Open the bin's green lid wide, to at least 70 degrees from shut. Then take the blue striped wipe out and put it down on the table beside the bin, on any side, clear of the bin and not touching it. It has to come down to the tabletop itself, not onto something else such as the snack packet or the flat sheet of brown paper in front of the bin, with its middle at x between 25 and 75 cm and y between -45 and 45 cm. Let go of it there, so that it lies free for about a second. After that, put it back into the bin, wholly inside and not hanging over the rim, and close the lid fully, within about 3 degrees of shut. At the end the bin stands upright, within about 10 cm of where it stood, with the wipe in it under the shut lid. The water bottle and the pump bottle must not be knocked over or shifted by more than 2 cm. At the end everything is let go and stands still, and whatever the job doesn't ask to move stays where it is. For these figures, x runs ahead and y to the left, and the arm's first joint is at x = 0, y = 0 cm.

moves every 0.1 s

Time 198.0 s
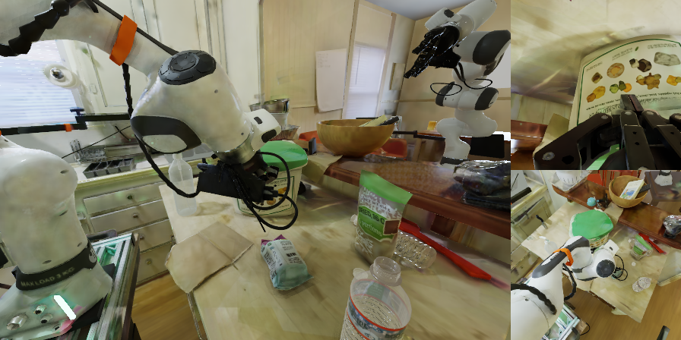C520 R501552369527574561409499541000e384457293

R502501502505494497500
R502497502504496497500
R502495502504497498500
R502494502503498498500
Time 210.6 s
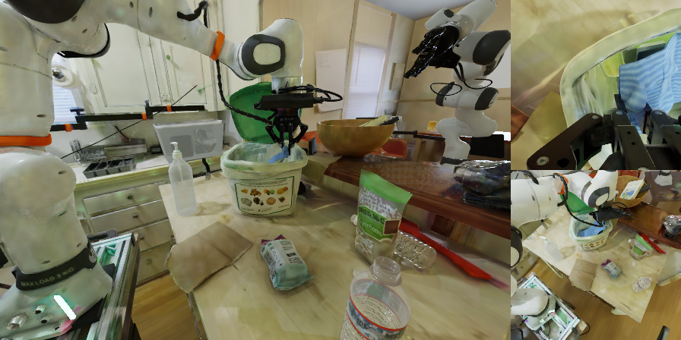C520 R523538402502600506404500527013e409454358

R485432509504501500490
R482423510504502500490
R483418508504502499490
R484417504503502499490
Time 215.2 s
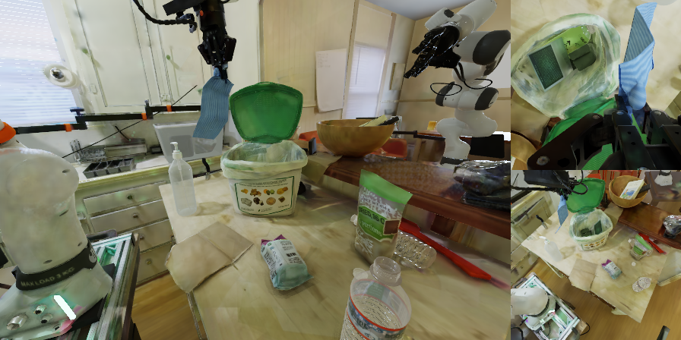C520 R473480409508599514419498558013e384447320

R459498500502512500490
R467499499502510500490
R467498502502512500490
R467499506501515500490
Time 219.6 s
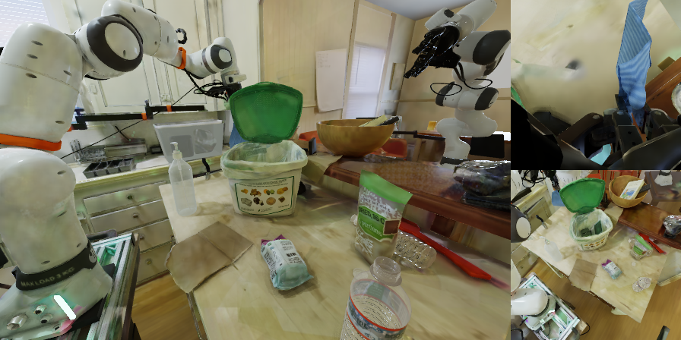C520 R482525487518598504525492596012e407466382

R506546499500509500490
R503546493500509500490
R501550487500509500490
R501541486500507500490
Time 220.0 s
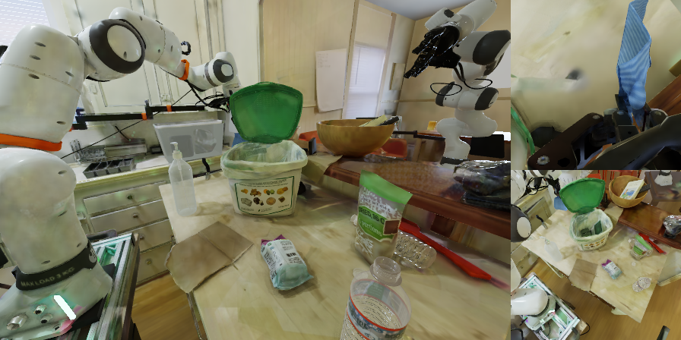C520 R482537488518598503532492594012e407466383

R496536476500505500490
R492531468500504500490
R489531460
R489525463
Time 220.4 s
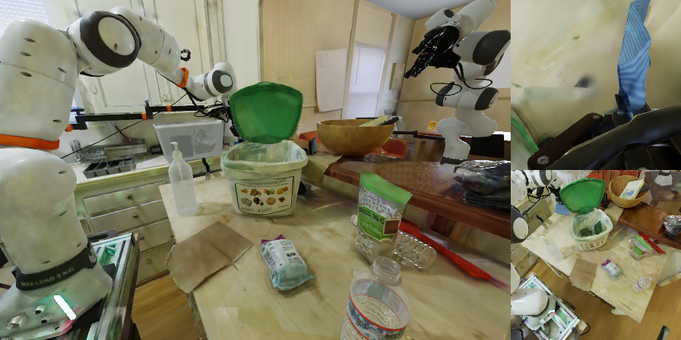C520 R480547482518598502534492594012e405463380

R489527462
R488530461
R488535459
R491530465
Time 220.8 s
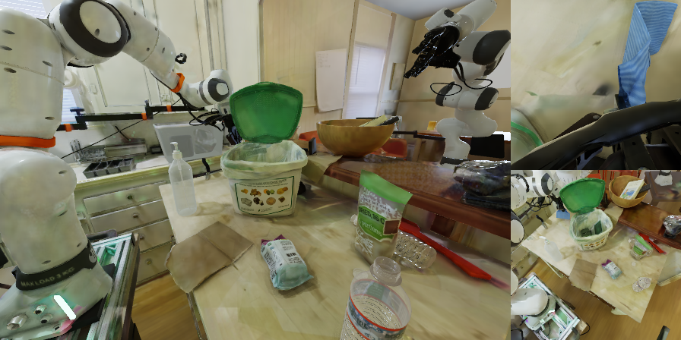C520 R477555473517598502534492594012e403459374

R491531466
R491533467
R491537466
R494531471
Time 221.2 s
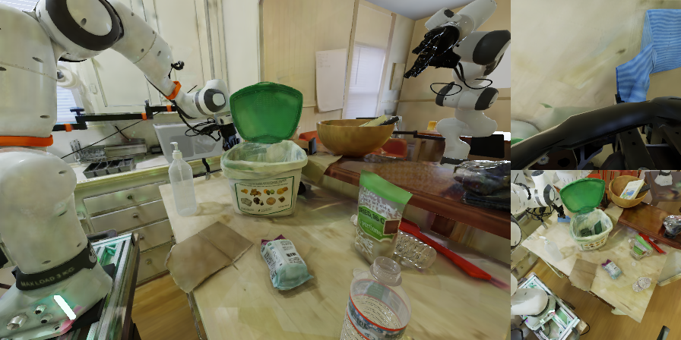C520 R473565466517598502534492594012e401457371

R495533472
R497534474
R498536475
R499533477
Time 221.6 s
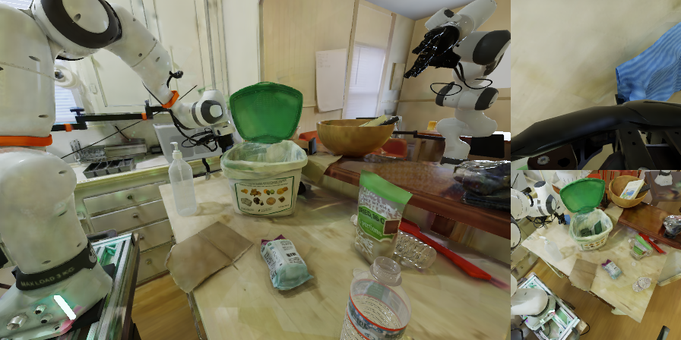C520 R470575460517599502534492594012e401456370

R501529482
R504525486
R506522490
R508520492
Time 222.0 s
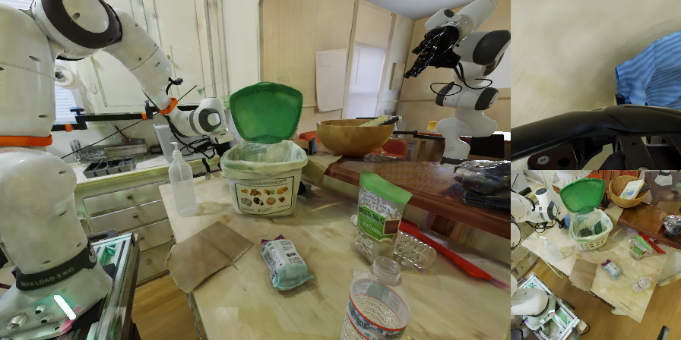C520 R468582457517599502534492594012e401456370

R509518494
R510516495
R511515495
R511515495
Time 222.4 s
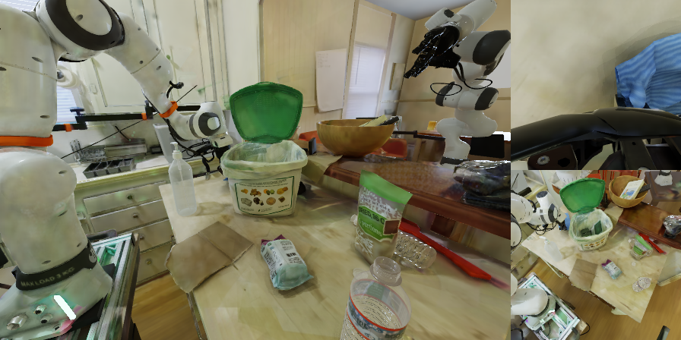C520 R467585456517599502534492594012e402457371

R511515495
R511513495
R512511496500503499528
R512508496500503499528
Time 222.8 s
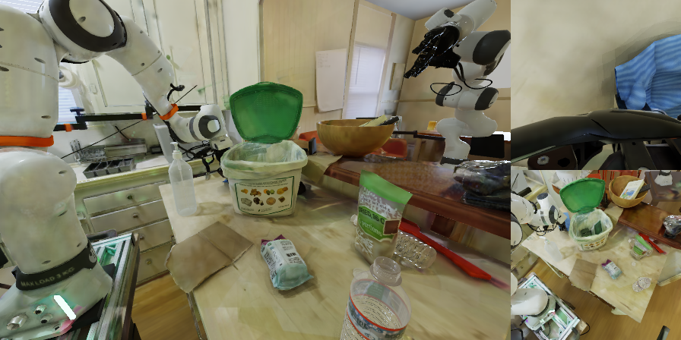C520 R467587456517599502534492594016e402457372

R512506497500503499528
R512506497501502499519
R512505497501502499511
R510505497
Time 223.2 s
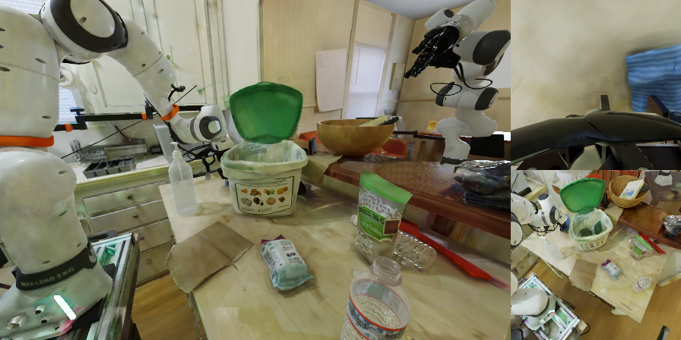C520 R469588455518598503535491593040e403458372

R507504498
R503502500
hold
hold
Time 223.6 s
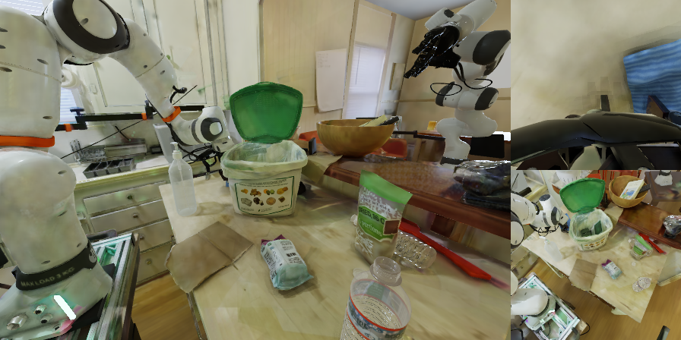C520 R470589454518598503536491593040e403458373

hold
hold
hold
hold
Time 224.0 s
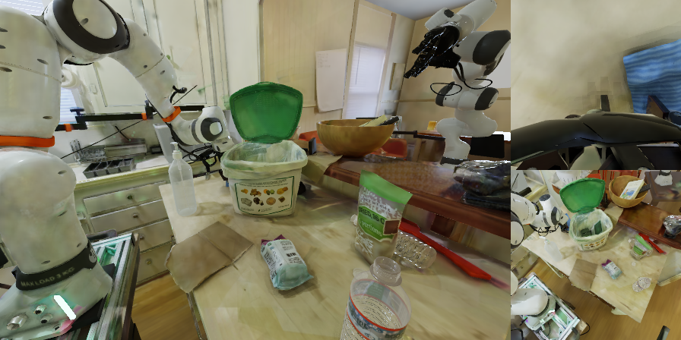C520 R470589454518598503536491593040e403458373

hold
hold
hold
hold
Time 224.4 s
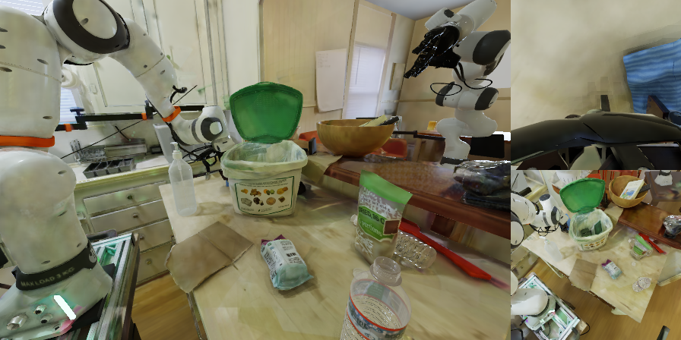C520 R470589455518598503536491593040e403458373

R499490500
R499481500
R502465507499500501515
R503451513499500501515
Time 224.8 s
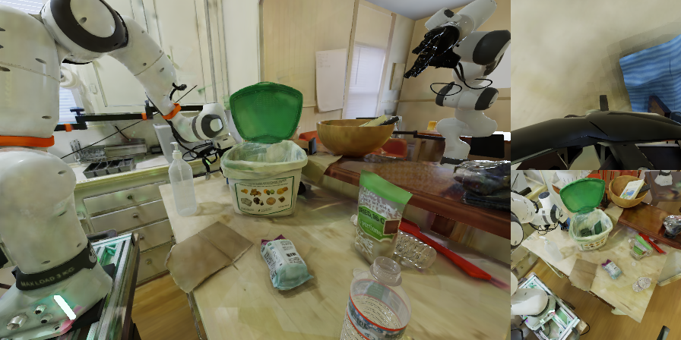C520 R471584457519598503536490593046e403458372

R508444525499500501513
R511443535
R512452537
R511461536
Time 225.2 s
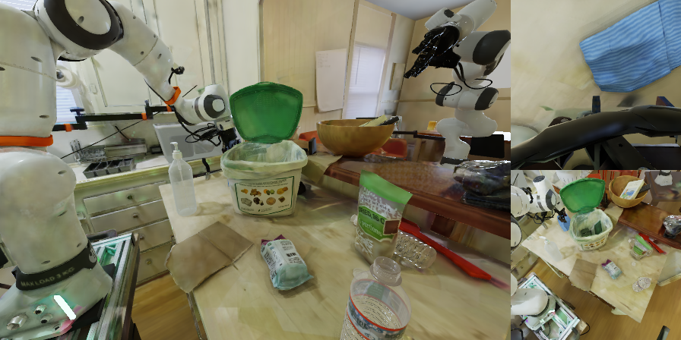C520 R475566466521598503536489593055e402457371

R507480526499500503500
R503495516499499503500
R500505508498499504500
R498507504498499504500
